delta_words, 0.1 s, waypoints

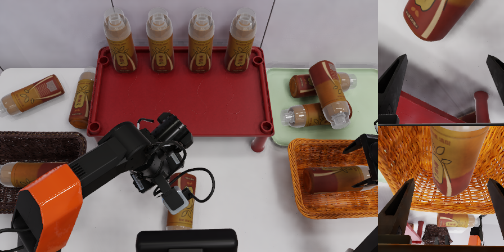R 394 752 277, -33 94 1, 6 3 -100, 80. L -52 752 256, 15 98 15, -82 21 -53, 86. Camera 862, 1 89 46, 100 -1 0

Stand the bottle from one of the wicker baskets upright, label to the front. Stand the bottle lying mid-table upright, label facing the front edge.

R left 1 down 6 away 1 tipnear 2 tipleft 1 close 1 L right 40 down 30 near 34 tipaway 8 cw 27 tipleft 20 open 1
